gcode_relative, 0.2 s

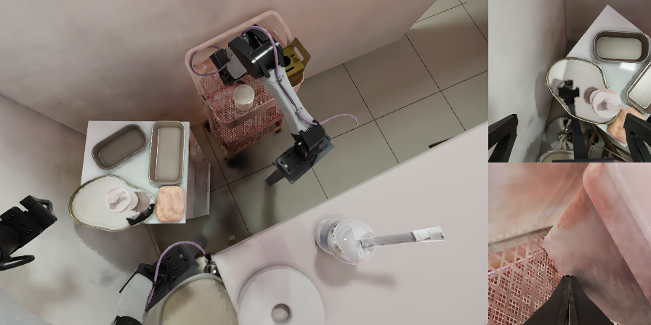R 462 -435 -16, 32 -71 -62, -55 -67 49, 0. L 272 349 422, 45 -3 -89, -3 -100 1, 90. Camera 2 -3 969, 12 -14 -98, -65 -76 3

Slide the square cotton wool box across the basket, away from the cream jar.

T1 G91 G1 X-1.7 Y-11.6 Z0.0 A-0.5 B-1.3 C-2.2 S0.0
